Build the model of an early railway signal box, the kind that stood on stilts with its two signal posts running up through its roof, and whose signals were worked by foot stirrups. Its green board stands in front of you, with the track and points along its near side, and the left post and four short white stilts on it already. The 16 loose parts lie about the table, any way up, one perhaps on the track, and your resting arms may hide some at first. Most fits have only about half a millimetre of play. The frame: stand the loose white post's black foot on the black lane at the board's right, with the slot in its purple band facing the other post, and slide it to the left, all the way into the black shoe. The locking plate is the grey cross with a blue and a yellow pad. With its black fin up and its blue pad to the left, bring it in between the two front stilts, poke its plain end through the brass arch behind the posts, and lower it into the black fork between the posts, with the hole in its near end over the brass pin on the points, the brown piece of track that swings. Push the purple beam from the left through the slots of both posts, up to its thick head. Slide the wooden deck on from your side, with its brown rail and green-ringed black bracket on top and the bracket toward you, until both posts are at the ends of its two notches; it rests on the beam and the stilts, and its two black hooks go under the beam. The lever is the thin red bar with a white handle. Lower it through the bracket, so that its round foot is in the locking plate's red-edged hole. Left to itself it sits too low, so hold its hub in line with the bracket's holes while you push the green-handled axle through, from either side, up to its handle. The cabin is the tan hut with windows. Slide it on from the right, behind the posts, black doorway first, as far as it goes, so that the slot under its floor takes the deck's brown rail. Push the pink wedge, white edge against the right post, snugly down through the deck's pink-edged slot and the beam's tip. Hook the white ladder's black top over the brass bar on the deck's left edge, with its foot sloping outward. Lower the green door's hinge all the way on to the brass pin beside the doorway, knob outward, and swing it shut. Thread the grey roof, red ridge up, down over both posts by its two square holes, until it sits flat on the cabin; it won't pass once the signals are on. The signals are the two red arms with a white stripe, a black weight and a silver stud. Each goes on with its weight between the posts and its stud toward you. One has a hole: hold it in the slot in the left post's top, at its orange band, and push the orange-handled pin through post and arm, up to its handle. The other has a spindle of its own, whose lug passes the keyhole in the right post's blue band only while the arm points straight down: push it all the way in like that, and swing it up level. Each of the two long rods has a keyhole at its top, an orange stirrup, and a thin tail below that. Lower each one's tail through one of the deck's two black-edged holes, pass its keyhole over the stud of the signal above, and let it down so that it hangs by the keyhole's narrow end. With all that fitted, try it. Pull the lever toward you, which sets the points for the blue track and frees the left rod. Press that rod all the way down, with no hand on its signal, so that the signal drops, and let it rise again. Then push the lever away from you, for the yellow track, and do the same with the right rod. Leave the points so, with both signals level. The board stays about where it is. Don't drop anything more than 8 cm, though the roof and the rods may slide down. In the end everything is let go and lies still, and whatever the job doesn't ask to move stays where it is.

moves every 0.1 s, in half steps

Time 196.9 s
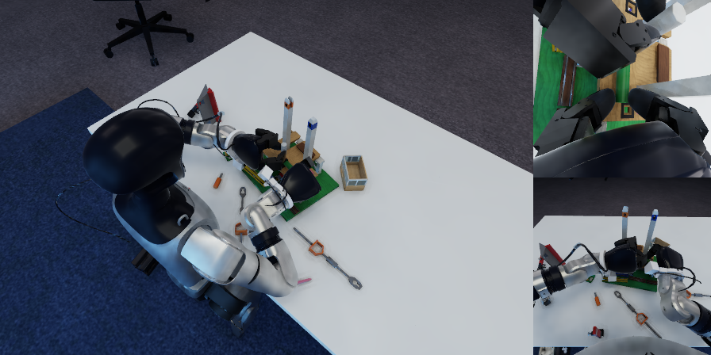C553 R517673384505572570566445551014e505672316 L508659392588521543544503410013e426649404

R500500500500500500510 L500500500501500498511
R503502499500500500506 L500504500502500501507
R504502497500502500505 L500504500502500501506
R503500499500502500505 L500504500502500501505
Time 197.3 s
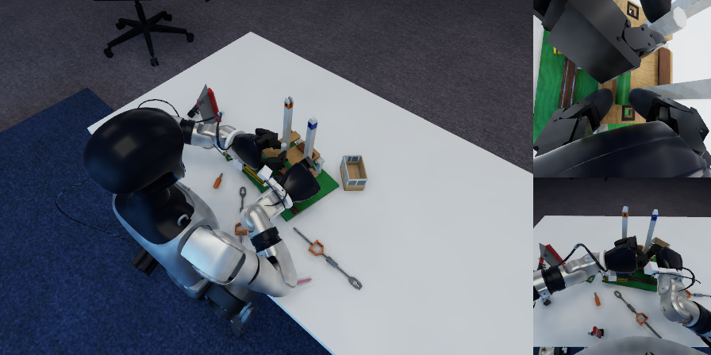C553 R517673384505572570566445552016e505672316 L509659392588520543544503410016e426649404

R503500499500502500505 L498504499500500500505
R503500499500502500505 L499502502499500502505
R500498500500500500505 L500502500500500500505
L500500500500500500505
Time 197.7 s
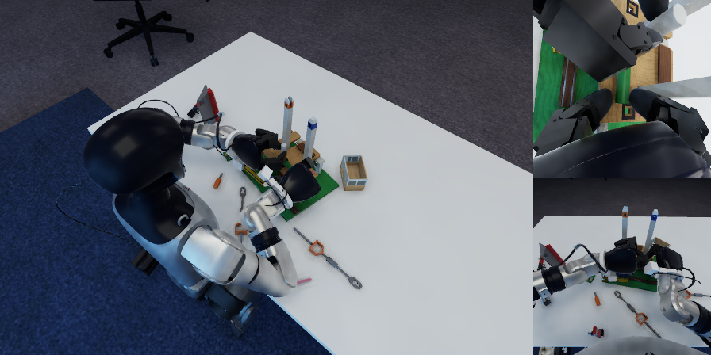C553 R517673384505572570566446551017e505672316 L508659392588520543544503410016e426650404

L500500500500500500505
L500500500500500500505
L500500500500500500505
R498488490 L500500500500500500505
R499480479 L500500500500500500505
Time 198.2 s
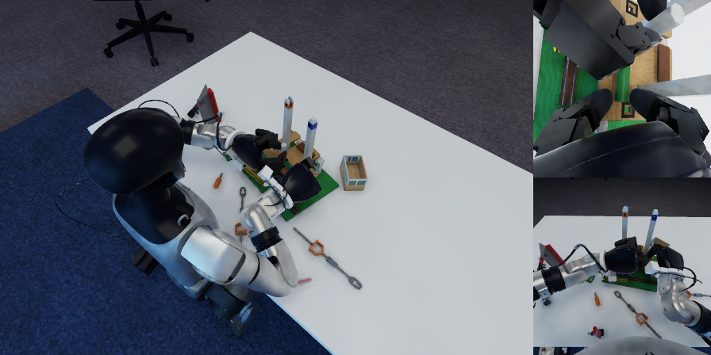C553 R517672383505572569566446552017e505672316 L509659392588520543544503410017e426650404

R513476473504504506500 L500500500500500500505
R525476472506508512500
R548492483509516524500 L484498497
R565512493511520532500e473522496 L470496493497498501500
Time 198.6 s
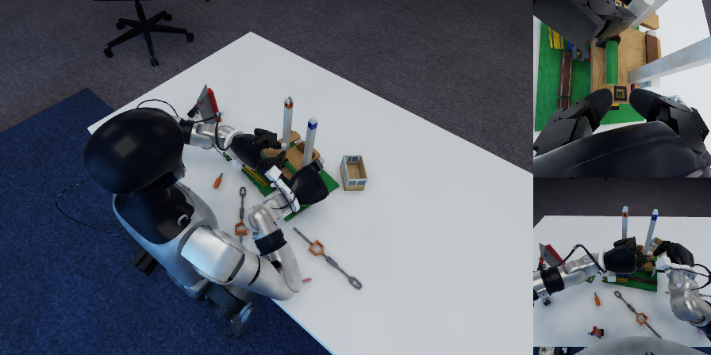C553 R522669380503569572574450545017e506671314 L507659392588521544544503410017e424649404

R577524501512522535500e469526505 L445500494494492504500
R583522502512524535500 L429502495488488506500e435478498
R575520500510522531500 L424508506483484507500e430476493
R565522502510518529500 L427516509475482510500
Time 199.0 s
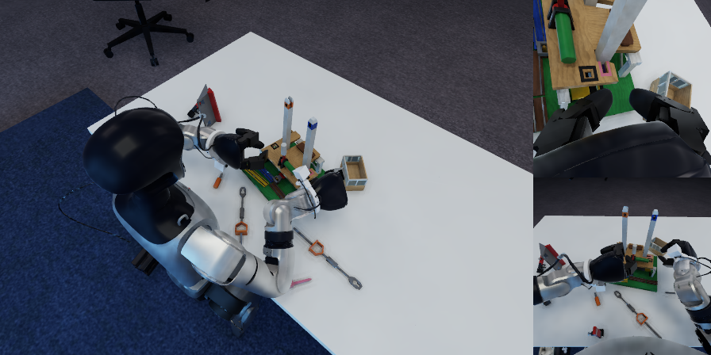C553 R535673380499564577588464530017e502674316 L495660394582526550552500414017e413645404

R554518503509514524500 L434522513475482510500
R551516504509514524500 L434522517477480511500
R554514503509516524500 L434524522477478511500
R549516504509514524500 L440522520478480509500
